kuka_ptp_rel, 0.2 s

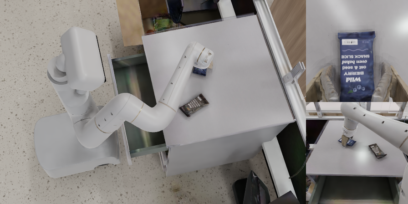R joints 4 30 48 60 -22 80 -13, 644 61 13, 22 23 -95, 84 -54 6, 83. Camera 216 -677 1769, 8 32 -94, 97 -23 0

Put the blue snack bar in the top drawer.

PTP_REL {A1 0.00, A2 -0.04, A3 0.07, A4 0.10, A5 -0.02, A6 -0.03, A7 0.10}
GRIP(66.3)
